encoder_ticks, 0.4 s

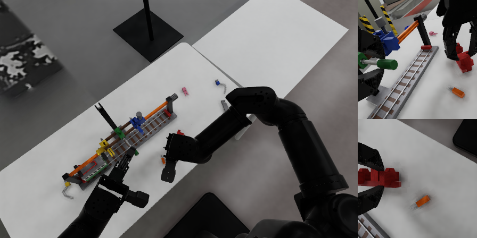R joints 98 -145 -60 -108 7 50 62, 448 -177 64, 15 -20 -97, 85 52 3, 27. L joints -105 26 -144 -102 -7 12 9, 539 -11 179, 46 -65 -60, 2 69 -73, 17. Camera 242 6 1053, 28 -27 -92, -69 -72 0
3163,394,1361,819,2125,2615,2755,27,857,2340,404,886,1972,2188,2155,17

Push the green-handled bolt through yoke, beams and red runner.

3120,413,1356,774,2120,2628,2788,0,857,2340,404,886,1972,2188,2155,0
